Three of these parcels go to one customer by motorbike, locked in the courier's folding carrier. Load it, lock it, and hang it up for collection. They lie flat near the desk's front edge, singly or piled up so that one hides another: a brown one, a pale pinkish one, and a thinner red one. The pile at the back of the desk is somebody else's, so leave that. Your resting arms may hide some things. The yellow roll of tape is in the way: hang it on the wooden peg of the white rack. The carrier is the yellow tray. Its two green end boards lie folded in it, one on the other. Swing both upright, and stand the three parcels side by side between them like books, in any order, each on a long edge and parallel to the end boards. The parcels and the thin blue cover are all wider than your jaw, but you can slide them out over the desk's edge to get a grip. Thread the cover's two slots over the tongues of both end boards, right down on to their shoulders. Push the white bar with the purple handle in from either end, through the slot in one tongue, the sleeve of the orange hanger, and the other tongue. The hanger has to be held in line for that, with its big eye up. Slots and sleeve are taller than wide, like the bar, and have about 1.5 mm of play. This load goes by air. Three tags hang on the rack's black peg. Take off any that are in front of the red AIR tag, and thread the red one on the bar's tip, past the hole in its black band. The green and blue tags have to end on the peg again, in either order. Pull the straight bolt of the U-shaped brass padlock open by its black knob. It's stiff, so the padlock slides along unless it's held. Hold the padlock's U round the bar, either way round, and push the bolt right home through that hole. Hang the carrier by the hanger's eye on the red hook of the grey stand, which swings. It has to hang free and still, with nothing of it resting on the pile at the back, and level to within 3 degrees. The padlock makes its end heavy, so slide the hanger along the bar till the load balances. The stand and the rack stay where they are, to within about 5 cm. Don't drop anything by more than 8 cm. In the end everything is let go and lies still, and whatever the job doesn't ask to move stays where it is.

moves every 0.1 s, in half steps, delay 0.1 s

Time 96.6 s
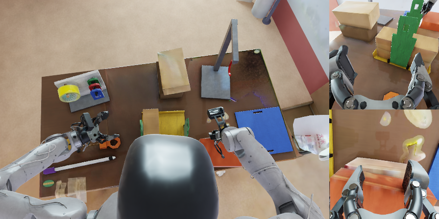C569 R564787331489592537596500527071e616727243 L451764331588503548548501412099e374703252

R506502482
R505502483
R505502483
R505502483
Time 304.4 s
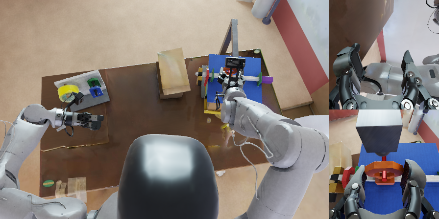C569 R568732384506538592600501493063e578643282 L438759331594533509534406500067e376706256

R498512504
R498508501500500500490
R499510498
R500510500
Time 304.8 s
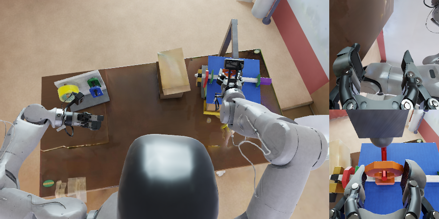C569 R568735384506539592600501493063e577646283 L438759331594533509534406500067e376706256

R499510498499500498490
R499510498
R499512498
R500510497
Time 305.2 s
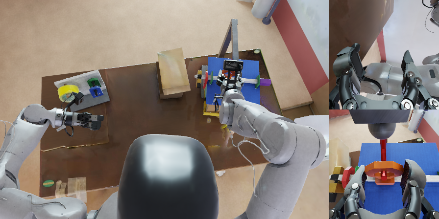C569 R568737384506539592600501493063e577647284 L438759331594533509534406500067e376706256

R500506497e509502498
hold
hold
hold
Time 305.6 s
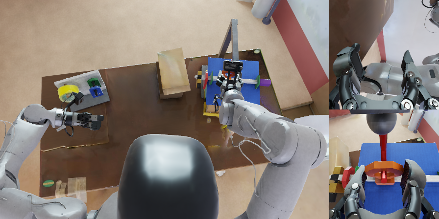C569 R568737384506539592600501493063e578647284 L438759331594533509534406500067e376706256

hold
R499502498498500501526
R499502498498500501526
R500504497497500500522
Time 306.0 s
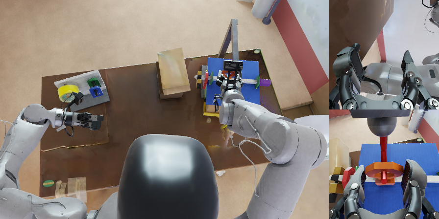C569 R568736384506539592600501493074e578647284 L438759331594533509534406500067e376706256

R503518490494500499505
R503518490
R503518490
R503518490
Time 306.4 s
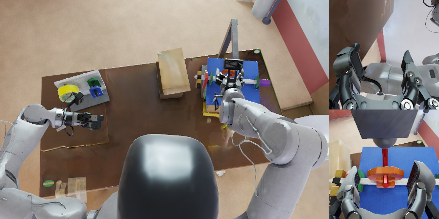C569 R567735385506538592600501493087e578647284 L438759331594533509534406500067e376706256

R503518490
R501516492
R498504466
R497490438
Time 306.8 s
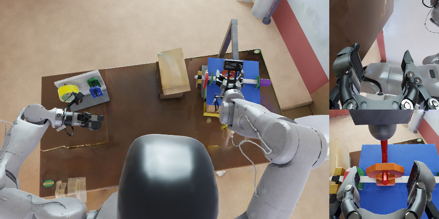C569 R568736383506539592600501493087e578646284 L438759331594533509534406500067e376706256

R500488449
R502488450
R501486440
R499486437
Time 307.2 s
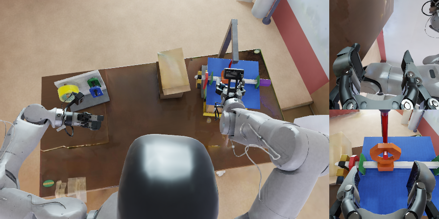C569 R567734372506540592600501494087e580641279 L438759331594533509534406500067e376706256

R499488447
R499492457
R501494466
R502494473
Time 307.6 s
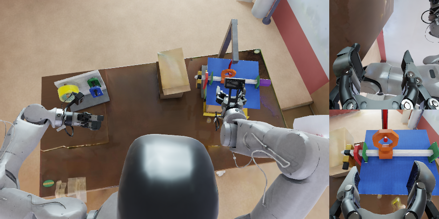C569 R566731362506540592600501494087e582636274 L438759331594533509534406500067e376706256

R501496479e514494486
R501498482e514496489
R498498484
R498496484
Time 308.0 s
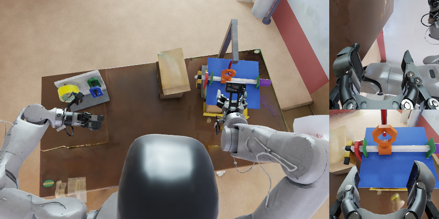C569 R567731358506540591600501493087e583635272 L438759331594533509534406500067e376706256

R500496484
R500498484
R503500490
R502502496
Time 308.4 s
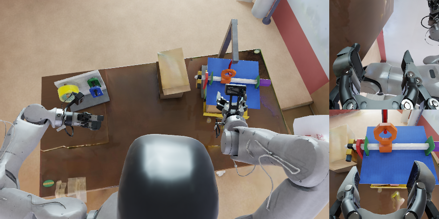C569 R566730356506540592600501494087e584634271 L438759331594533509534406500067e376706256

hold
hold
hold
hold
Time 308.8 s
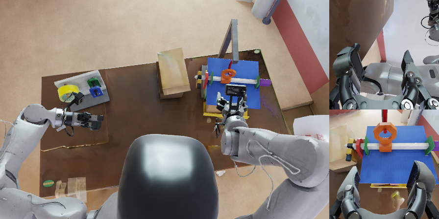C569 R566730356506540592600501493087e584634271 L438759331594533509534406500067e376706256

hold
hold
hold
hold
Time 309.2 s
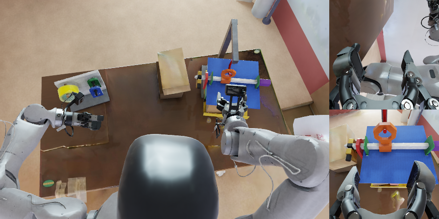C569 R566730355506540591600501493087e584634271 L438759331594533509534406500067e376706256

hold
hold
hold
hold
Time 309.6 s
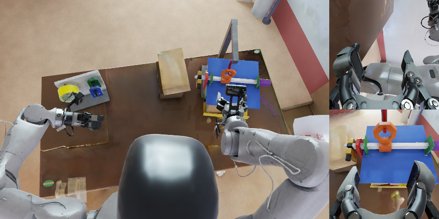C569 R566730355506540591600501493087e584634271 L438759331594533509534406500067e376706256

done
